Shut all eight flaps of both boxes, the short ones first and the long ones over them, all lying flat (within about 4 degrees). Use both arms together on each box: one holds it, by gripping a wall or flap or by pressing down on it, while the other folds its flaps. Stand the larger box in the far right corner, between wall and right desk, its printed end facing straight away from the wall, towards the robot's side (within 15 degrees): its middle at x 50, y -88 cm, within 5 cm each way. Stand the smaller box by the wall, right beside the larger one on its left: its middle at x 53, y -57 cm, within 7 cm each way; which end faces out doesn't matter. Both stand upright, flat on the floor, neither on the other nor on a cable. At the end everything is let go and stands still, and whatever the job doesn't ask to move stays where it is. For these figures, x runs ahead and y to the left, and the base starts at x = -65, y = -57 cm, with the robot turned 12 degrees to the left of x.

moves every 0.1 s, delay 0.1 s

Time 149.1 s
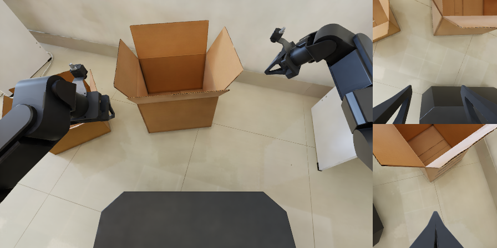C560 R569603363453585526548500587000e608569279 L438602316508595532599489507069e386573245

B520497503
B521497503
B521497503
B521498503
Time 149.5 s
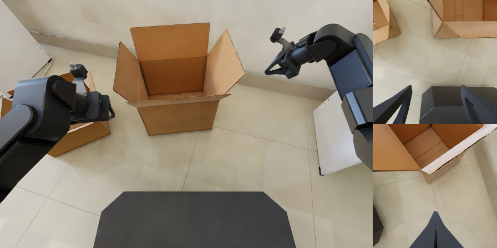C560 R569605362453585525548500588000e610571278 L439604314508595532599489507069e388575244

B521498503
B521497503
B521497503
B520497503
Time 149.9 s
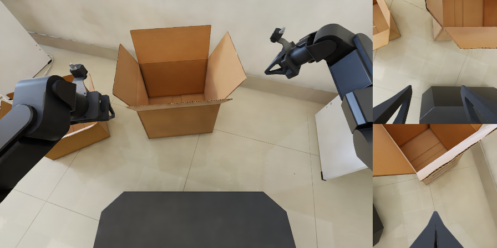C560 R568603362453585526549500587000e608569278 L437602315508595532599489507069e385573245

B520497503
B520497503
B520497503
B521497504
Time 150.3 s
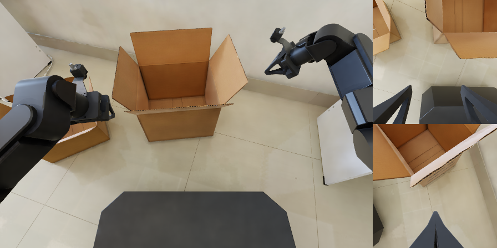C561 R570604358453585526549500587000e609570274 L439603312508595532599489506069e387574242

B521497504
B521497503
B521497503
B521497503
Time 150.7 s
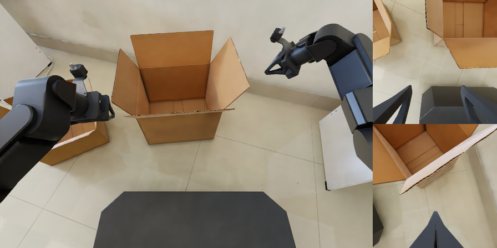C560 R568604361453585526549500587000e608570277 L437603315508595532599489506069e385574245

B520497503
B520497503
B520497503
B520497503
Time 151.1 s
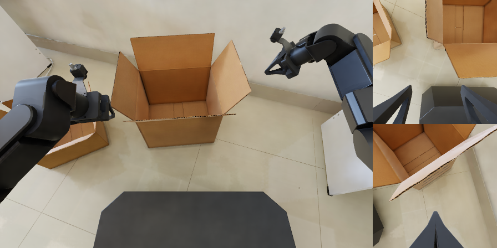C560 R573608361453585526549500587000e612574277 L442607315509595532599489506069e389578245

B521497503
B521497503
B521497503
B521497503
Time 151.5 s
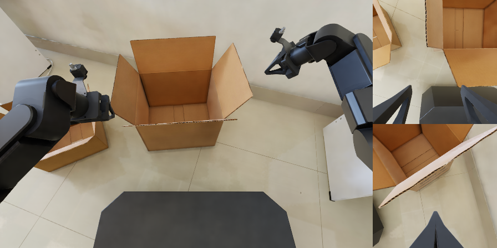C559 R570605367454585526550500587000e608571283 L438604322509595531599489506069e385575253

B521497504
B520497504
B520498503
B520498503
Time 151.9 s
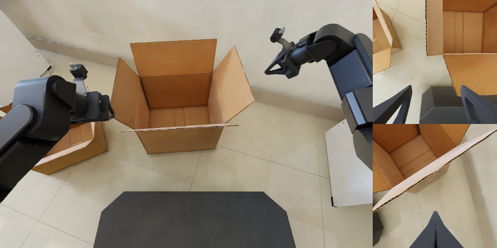C561 R568605362453585526548500588000e608571278 L437604315508595532599489507069e385575245

B520498503
B521498503
B521498503
B521498503
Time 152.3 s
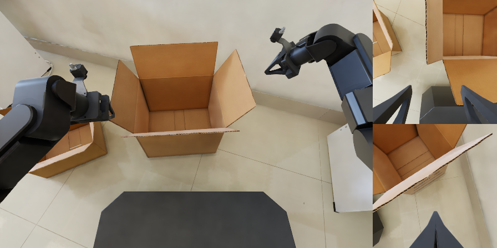C560 R568604363453585526549500587000e607570279 L437603317508595532599489506069e385574247

B521498503
B521498503
B521498503
B520498503
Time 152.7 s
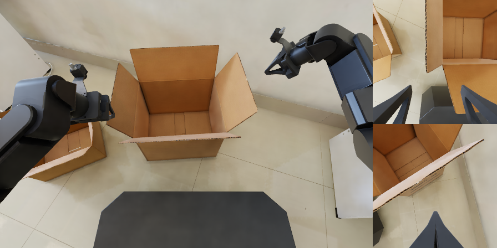C560 R571602359453585526549500587000e610568274 L440601313509595532599489506069e388572243

B520498503
B520498503
B521498504
B521499504
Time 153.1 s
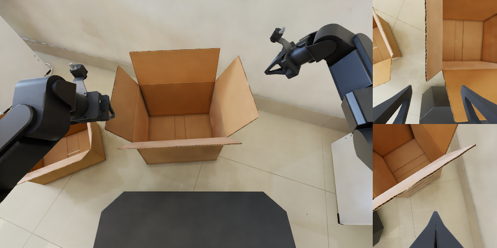C560 R571605359454585526550500587000e609571275 L439603315509595531599489505069e386574245

B521499503
B521499503
B516499502
B511500501
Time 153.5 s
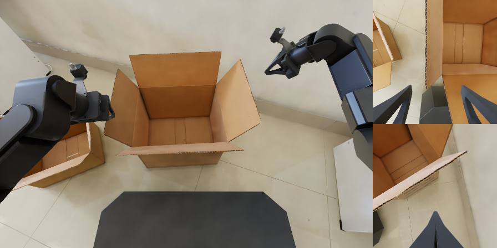C560 R571603362453585526549500587000e611569277 L440601315508595532599489506069e388572245

B506500501
hold
hold
hold
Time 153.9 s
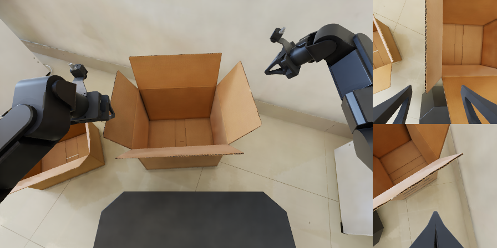C560 R568604362453585526549500587000e608570278 L438602316508595532599489507069e386574245

hold
R495508501 L498514502
R490516501 L496527505
R483527501 L499545504497499500500e504505498
R475534501 L504553504496498500500e508509502
R476535498497498501500 L517544503496500501500
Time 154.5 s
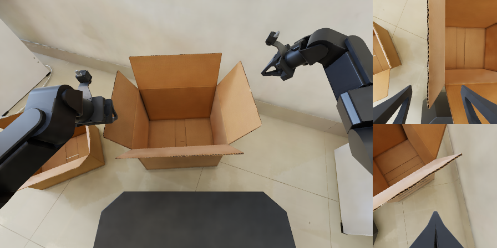C560 R565610365454584529549497587000e605571280 L437615319507594533599490506069e387576245

R481532495497499500500 L527530504497499499500
R489522496 L528515504
R492516496 L519506504e508502515
R495511496 L508502502500500500460e501496510
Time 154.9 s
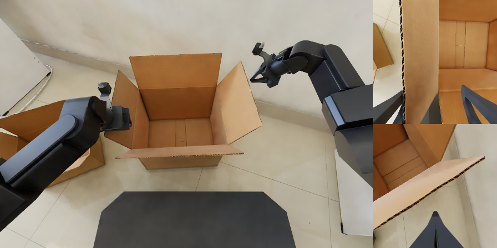C560 R560617365454585527549498587000e602573281 L445622320508594532599489507069e392580248

R495508496 L505501500500501500460
R495506496 L499501499500500501460
R495506496 L499502498499500501463
R496506496 L500502498499500500480
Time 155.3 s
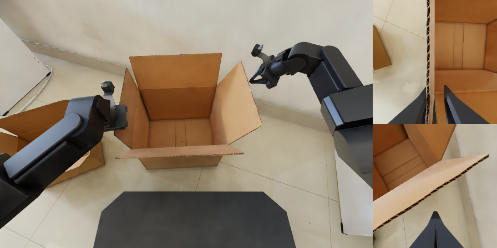C560 R560618365454585527549498587000e601573281 L446622321508594532599489506012e392579250

R496506496
R497506496
R498504497
hold
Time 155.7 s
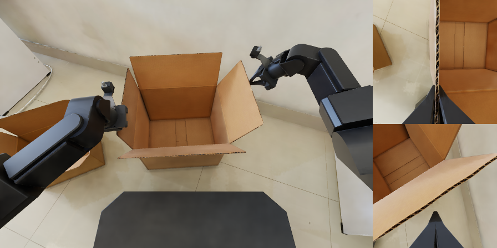C560 R559619364454585526548500588000e601574281 L446622320508595532599489506004e392579250

hold
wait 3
R486492501500499501500
R472485501
R446477500501498502500
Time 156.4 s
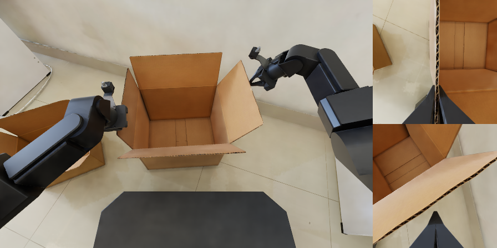C560 R558620364455586524549501587000e599575281 L446622320508595532599489506004e392579250

R429471498503497502500
R419482496504496503500
R420493495504497503500
R432518493502498501500
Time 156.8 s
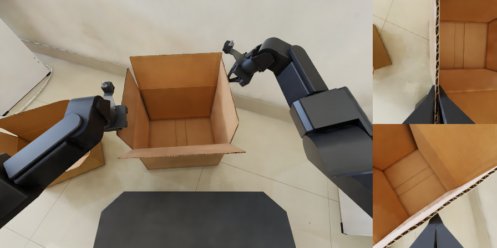C560 R533615363454586524549502587000e587581283 L446622320508595532599489506004e392579250

R438533492502497501500
R457550493
R473564494
R492558494496501499500
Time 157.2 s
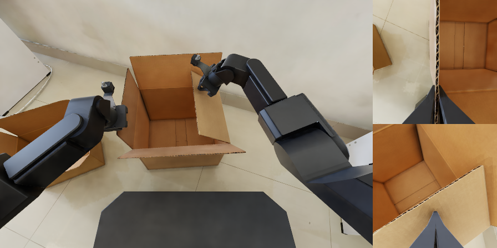C560 R510628362451583528546498589000e574585284 L446622320508595532599489506004e392579250

R501546495496501498500
R503526499
R502516500
R501503504
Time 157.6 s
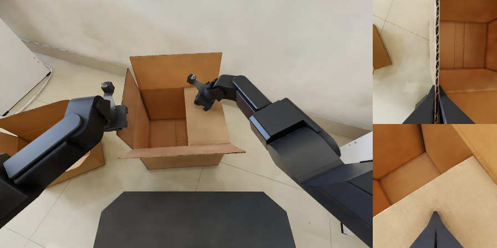C560 R509645360452584525547501588000e570585285 L446622320508595532599489506004e392579250

R501499504
R502487503501499500540
R502476503502497499540
R505452508505493500540
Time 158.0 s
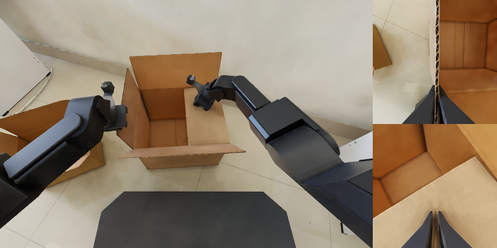C560 R508644359454586522545501589028e571584286 L446622321508595532599489507004e392579250

R506431514509489502540
R516421523513487501540
R518417527514486501540
R517419526514485500529
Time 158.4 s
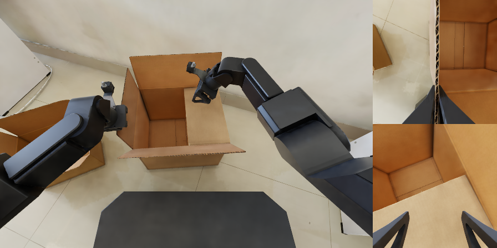C560 R510621361449584519526494596085e575578290 L446622321508595532599489507004e392579250

R516424524513484500515
R513440529512485500505
R512456536510487499500
R509488539506489497500
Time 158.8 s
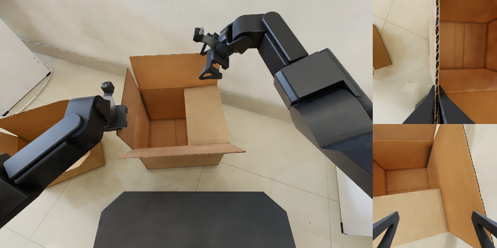C560 R512599369443580520505479598099e578564299 L446622321508595532599489507004e392579250

R506509542505489497500
R501531526501494497500
R499544511498500495500
R501544490497501498500
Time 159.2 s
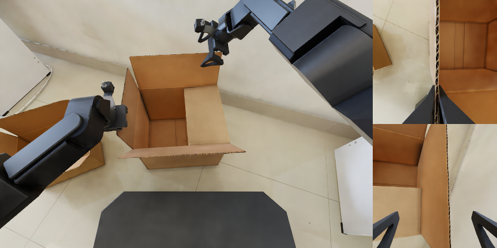C560 R511602383441578520492469595099e571544310 L446622321508595532599489507004e392579250

R507535478496502497500
R504513480
R502500489502500503500
R497490498503499503460
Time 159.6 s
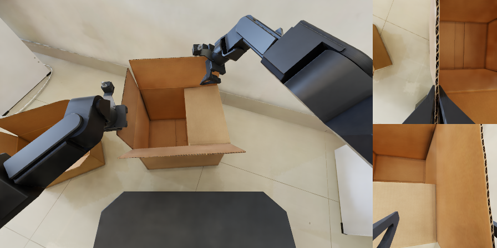C560 R512617376445582517493475597100e570551308 L446622321508595532599489506004e392579250

R495488501502498503460
R500492501501499501460
R501494502501500501460
R500493502501500501460
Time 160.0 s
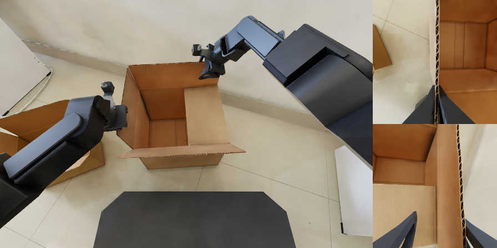C560 R511616376444581517492474596035e572553307 L446622321508595532599489506004e392579250

R501493502501500501466
R500494502501500501485
R501496500
R500496500
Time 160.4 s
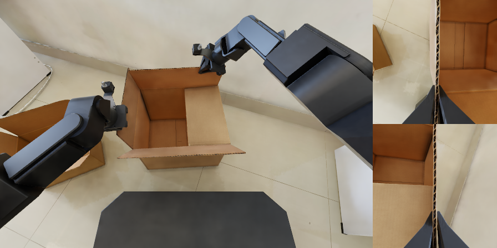C560 R512616376444581518492473596004e572553307 L446622321508595532599489506004e392579250

R500496500
R500497501
R499497501
R500497501
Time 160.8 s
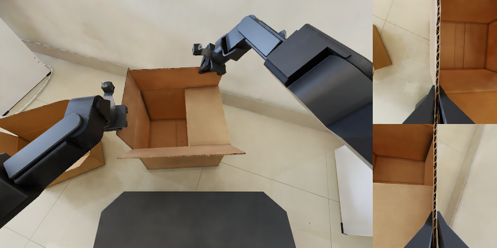C560 R512616376444581518492473596004e573553307 L446622321508595532599489506004e392579250

R499497501
R499498501
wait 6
R501491500 L500492501500501501496
R502484500500501500497 L499485502500502501496
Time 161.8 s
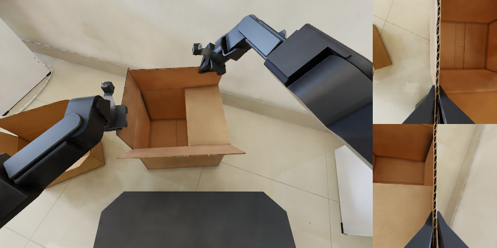C560 R512615376444581518492474596004e573554306 L446622320508595531599489506004e392579251

R508479498500505501497 L500480508501506501496
R513480495499508501497 L498476513502509502496e487476518
R519489488499513502497 L495481522502513503496e486471522
R522498484498517502497 L493488528502518505496
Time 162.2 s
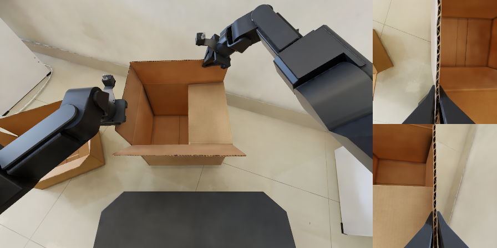C560 R516607375446582521501475597004e578559303 L447617323510595529599490497004e390574255

R523502480497518502497 L494494532502518504496
R523502480496518501497 L498496533502518504496
R521500479497518502497 L500495534502518505496
R521500477497518502497 L504494534502518505496e504479529
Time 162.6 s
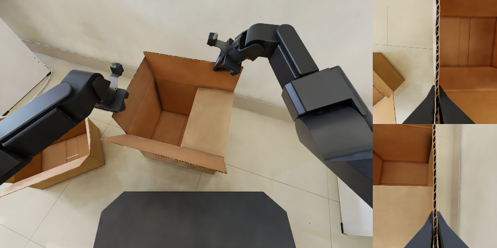C560 R525606368451582530528482594004e584576289 L445616335512595528596497471004e389567263

R522501474496518502497 L508496532503518504496e506481529
R521501474496518502497 L510497531503519505496
R517501472496518502497 L511498529503519505497
R516501470496518503497e510520464 L513497528504519505496
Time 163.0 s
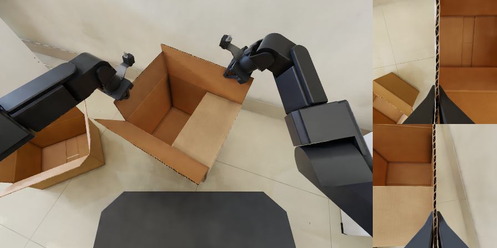C560 R534606360458583537553489584004e586587276 L447615346513595527584504446004e391560273

R513501468496518504497e511518463 L514497526504519505496
R512501466497517503497 L516497525504519504497
R507501464497518503497 L518498523505519503496
R505501463497518504497 L516497522505519504496
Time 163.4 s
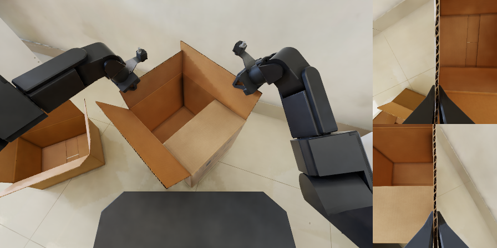C560 R541606349465583543574497567004e588595262 L453616356515594529566512426004e396556282

R499501462497518505497e498515463 L516498520504519504496
R499501462498518505497e501512464 L519498520504520503497
R499502465499515503497 L521500517504518502496
R497503468498514504497 L522500515504516502496
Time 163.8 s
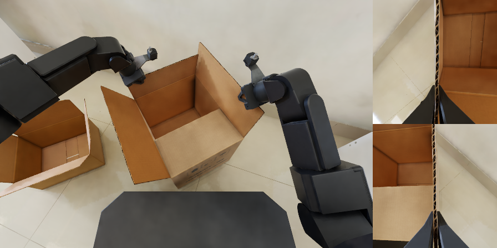C560 R543606334473583549591505542004e587601247 L460616365520593531541521411004e403552290

R495510477498508504497e497506476 L513506506504510502496
R495516484498503504497e507501482 L507512499503505502496
R499516490498500501497 L507512495502503501496
R499515492497500501497 L507510495502503501496
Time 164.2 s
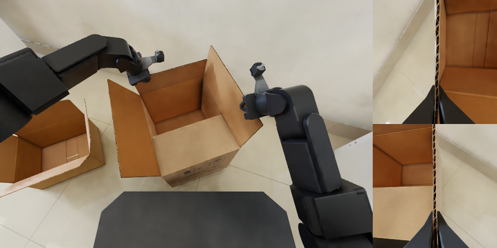C560 R543608329473582551594510533004e586603240 L462619367521592533533526409004e406552293

R498516492497500501497 L507508496501503501496
R499518492496500501497e512496494 L506509496
R499518491496500500497e512496496 L506507496
R499515493497499498497 L505505495
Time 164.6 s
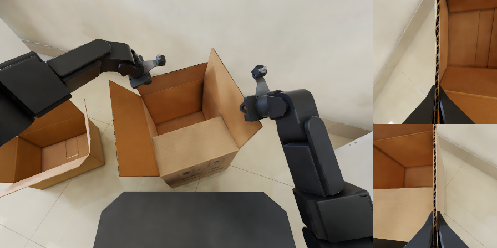C560 R544610329471581552594513532004e588603238 L463621367520591535531528409004e407553293

R497513493496499498497 L503505495
R496513493496499499497 L503505495
R496512493496499499497 L503505495
R496512494496499499497 L503504496
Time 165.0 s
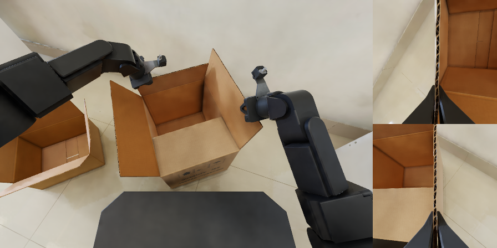C560 R544610328472581551594513532004e590602238 L463622366521592534531527409004e407553293

R497510495497499499497 L503502497
R498509495 L502500499
R498508495 L502500499
R498506497 L502500499
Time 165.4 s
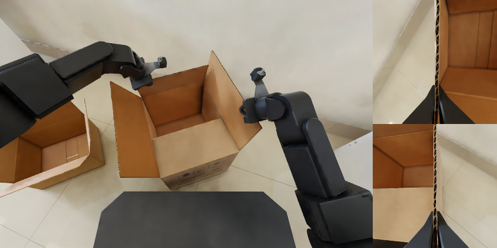C560 R543612328472582551594512532004e590602238 L463622366520592534530527409004e407553293

R499503499
R499502499
hold
hold
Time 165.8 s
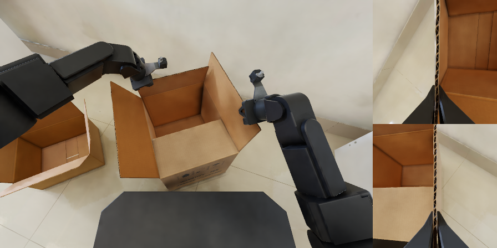C560 R543613328472582550594512532004e590602238 L463623366520592534530527408004e407553293

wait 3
L500499500500501500516
L500499500500501500516
L500499501501500500514
R501497502
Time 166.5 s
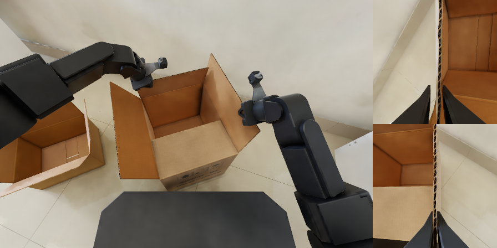C560 R543614327472583549594512533004e590602238 L464623366520592534530527409018e407553293

R502496502
R501496502
R501496502
R501496502 L508497489497498498540
R501497502 L516495477495495496540
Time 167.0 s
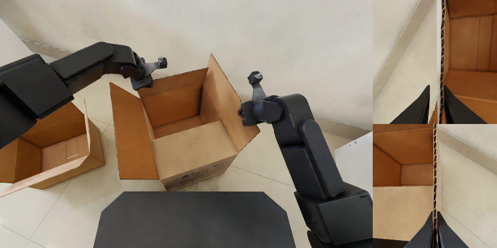C560 R543614327472583549594512533004e590602238 L464623365520592534531527409024e407554293

R501497501 L532497465491491492529
R501498501 L540499460487488489509
L545511467485487488500
L550521474485487487500
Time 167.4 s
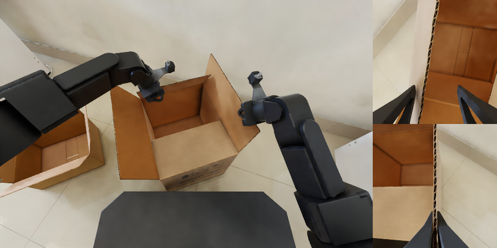C560 R543614327472583549594512533004e590602238 L476625351525594521550506414058e410562289

L542535487488490489500
L523546497491492493500
L501540505493492498500
L495528504495494500500e514511499
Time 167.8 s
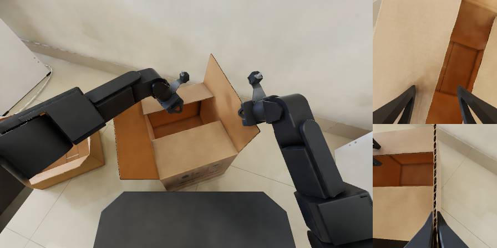C560 R543614327472583549594512533004e590602238 L489639348535593513559489420058e419571289

L497516504497497500500e510507499
L501513503498497499500
L500507503
L499503502
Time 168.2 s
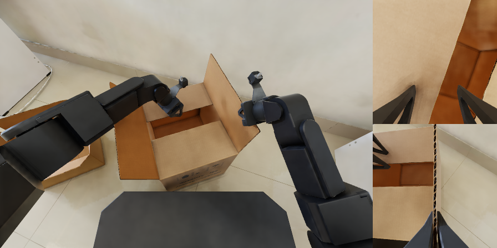C560 R543614327472583549594512533004e590602238 L489644349535593511560486422058e422573289

L498488502500496501500
L498477502500492502500
L497461494501489501500
L490454486501486501500
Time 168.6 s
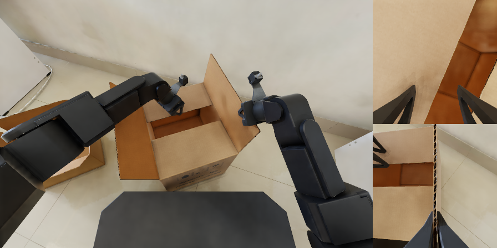C560 R543614327472583549594512533004e590602238 L489639349530594513567488427058e421574287

L481453477501481502500
L480454472501476503500
L481450466502476504500
L481446463502476503500
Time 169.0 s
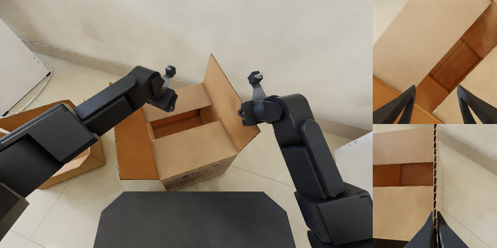C560 R543614327472583549594512533004e590602238 L479624340517597519589493455058e412576280

L476450466503476502500
L473457469503477501500e470455516
L465473473505481493500e458463494
L458477484511486487500
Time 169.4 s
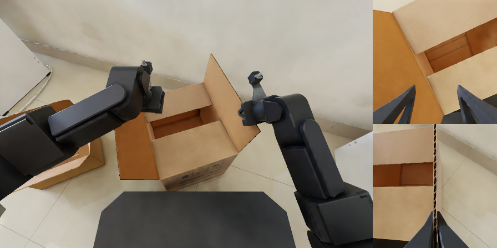C560 R543614327472583549594512532004e590602238 L470608327509596525599494491058e403572275

L454494478507482479500
L454501478506481479500
L451495486509480480500
L451494488510480480500
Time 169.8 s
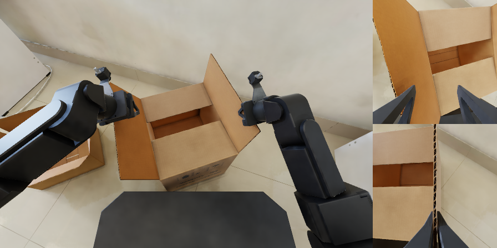C560 R543614327472583549594512532004e590602238 L454607320526588540593467512058e390574252

L458497489507484484500
L466497492504488489500
L483495499503494494500
L491496501502496499500
